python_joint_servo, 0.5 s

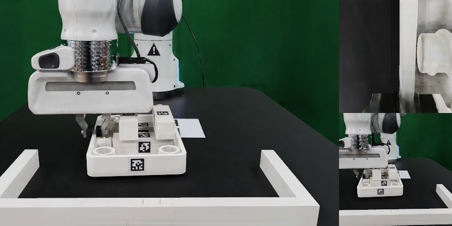R joints -13 26 -2 -141 4 166 25, 443 -128 42, -1 1 -100, 0 100 1, 6. Camera 1019 -65 239, -95 11 -28, 11 99 2
arm.servo_j([-0.229, 0.446, -0.040, -2.469, 0.067, 2.906, 0.441])
arm.gripper.move(0.006)

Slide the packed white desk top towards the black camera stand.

arm.servo_j([-0.373, 0.362, -0.036, -2.587, 0.073, 2.950, 0.294])
arm.gripper.move(0.000)
